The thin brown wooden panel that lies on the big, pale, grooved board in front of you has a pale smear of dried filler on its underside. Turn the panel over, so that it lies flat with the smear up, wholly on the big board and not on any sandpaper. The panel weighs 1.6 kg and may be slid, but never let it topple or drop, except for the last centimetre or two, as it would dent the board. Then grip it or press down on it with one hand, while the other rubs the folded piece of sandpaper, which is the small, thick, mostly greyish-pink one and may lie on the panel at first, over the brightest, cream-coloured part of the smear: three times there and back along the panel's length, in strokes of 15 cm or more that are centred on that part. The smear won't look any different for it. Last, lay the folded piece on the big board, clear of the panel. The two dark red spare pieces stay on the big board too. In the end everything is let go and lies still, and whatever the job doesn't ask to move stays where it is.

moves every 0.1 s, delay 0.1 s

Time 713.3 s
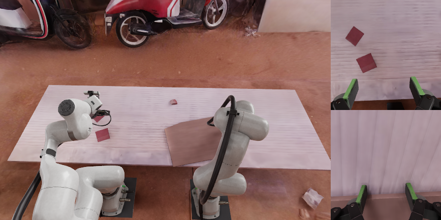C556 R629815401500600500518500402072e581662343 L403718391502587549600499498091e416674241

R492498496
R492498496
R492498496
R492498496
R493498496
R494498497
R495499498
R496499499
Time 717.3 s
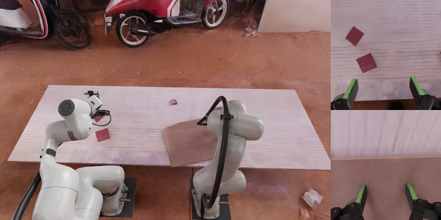C556 R607812403497600499523499403072e573659339 L403718391502587549600499498091e416674241

R508500506
R508500506
R508500506
R509493506
R509486506
R522483513
R536481519501503497500
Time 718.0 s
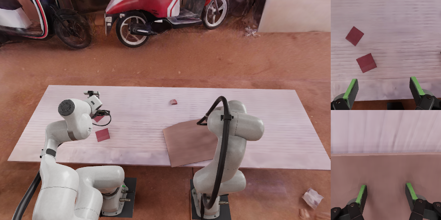C556 R606812403496600498523499403072e573658338 L403718391502587549600499498091e416674241

R542483521501503497500
R550488524501503496500
R552494525501502496500
R553499524500502495500
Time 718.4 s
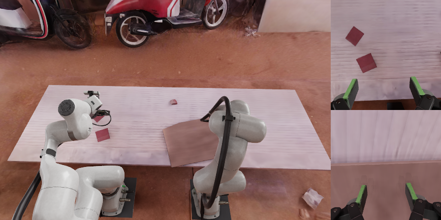C556 R612807407495600500521501402072e575658337 L403718391502587549600499498091e416674241

R549503521499501495500
R543512519498501495500
R537518517498501495500
R534520515498501495500
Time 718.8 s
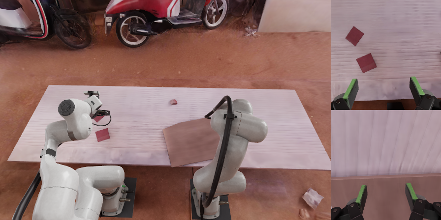C556 R620805410496600502519502402072e577659339 L403718391502587549600499498091e416674241

R528521513499501496500
R524520512499501496500
R521519512500501497500
R519518512501501497500
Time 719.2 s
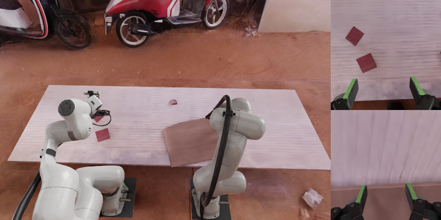C556 R623809411498600499519500402072e577662343 L403718391502587549600499498091e416674241

R519515513501501497500
R519515512501501497500
R519514513502501497500
R519513513502501497500
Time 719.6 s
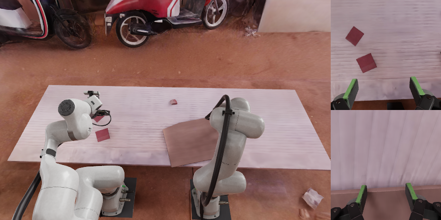C556 R623811411498600499520499402072e578663345 L403718391502587549600499498091e416674241

R519511512502501497500
R519510512502501497500
R518509512502502497500
R518509512502502497500
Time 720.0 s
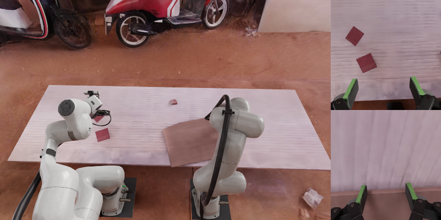C556 R623812411498600499520499402072e578663345 L403718391502587549600499498091e416674241

R518509512501502497500
R518509511501501497500
R518509511501501497500
R518509511501502497500
R518509511501501497500
R518509511501501497500
R518509511501501497500
R518508511501501497500
R500500500500500500500
R500500500
hold
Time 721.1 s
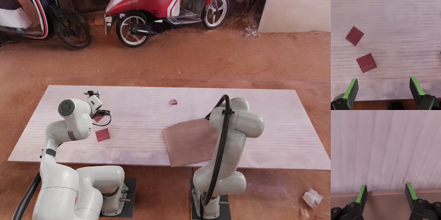C556 R623812411498600499520499402072e578664346 L403718391502587549600499498091e416674241

R502499499
R504498499
R505498499
R505498499
R507497500
R510495501501501499500
R513494502
R515493502501502498500
R516492503
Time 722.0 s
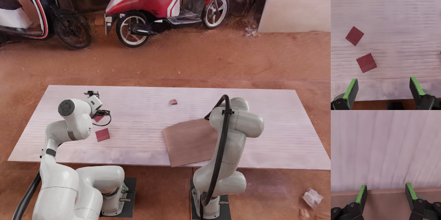C556 R623812412498600499521499402072e578664346 L403718391502587549600499498091e416674241

R517491504
R515491504
R514493503
R512494502
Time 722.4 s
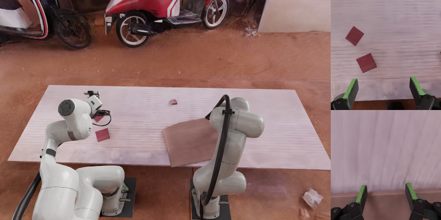C556 R624811412499600500520500402072e578664345 L403718391502587549600499498091e416674241

R511494501
R511495501
R511495501
R511495501
R511495501
R511495501
R509495500
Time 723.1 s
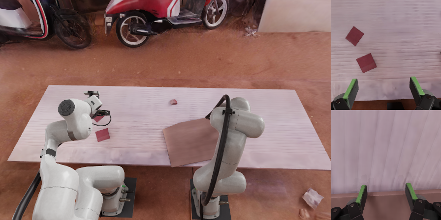C556 R625811413499600500519500402072e578664345 L403718391502587549600499498091e416674241

R506496500
R502498499
hold
hold
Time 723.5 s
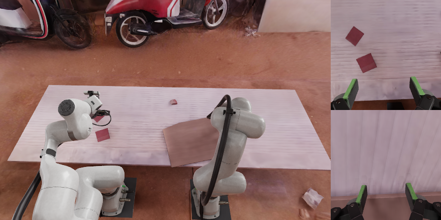C556 R627810413500600500519501402072e579663345 L403718391502587549600499498091e416674241

hold
R499503499
R498506500
R497509500499500499500
R497513501
R495515501
R494518500
R492516500
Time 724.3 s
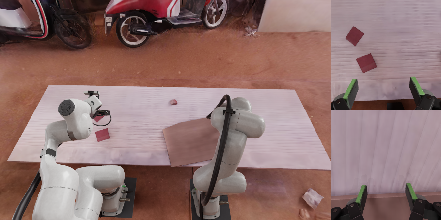C556 R627811412499600500520500402072e579664345 L403718391502587549600499498091e416674241

R491514499
R489512499
R488510498
R485509497
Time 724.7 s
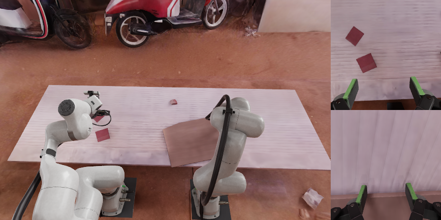C556 R625813412499600499521499402072e579664346 L403718391502587549600499498091e416674241

R482507495
R478505493
R474504489
R468504484
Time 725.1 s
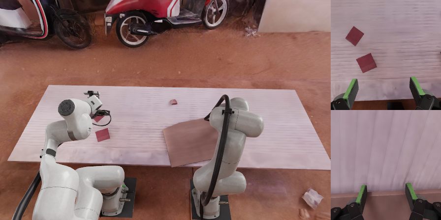C556 R623813412500600500520500402072e578664346 L403718391502587549600499498091e416674241

R463504480499501500500
R459505475498503501500
R500500500500500500500
R500500500
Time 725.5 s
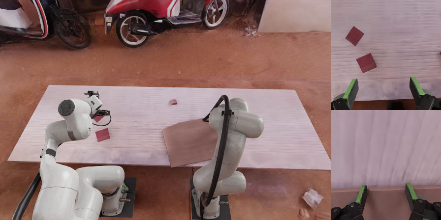C556 R619812410501600501521500402072e577663344 L403718391502587549600499498091e416674241

R506500503
R504501502
R503502501
R502502501
